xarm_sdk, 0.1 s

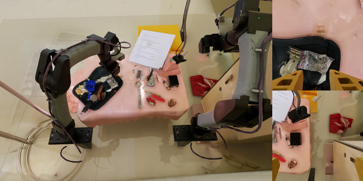R 276 -354 319, 46 0 -89, 1 -100 1, 93. L 332 102 86, 5 -15 -99, -61 -79 9, 28. Camera -187 -27 835, 47 1 -88, -2 -100 -2
right.set_servo_cartesian([276.0, -354.2, 318.7, 179.5, -27.5, 1.0])
right.set_gripper_position(850)
left.set_servo_cartesian([331.9, 102.5, 86.0, 174.7, -7.3, -37.1])
left.set_gripper_position(259)

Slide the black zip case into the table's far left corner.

right.set_servo_cartesian([275.9, -354.1, 318.9, 179.5, -27.5, 1.0])
left.set_servo_cartesian([352.9, 171.4, 96.8, 172.3, -2.4, -35.4])
left.set_gripper_position(217)
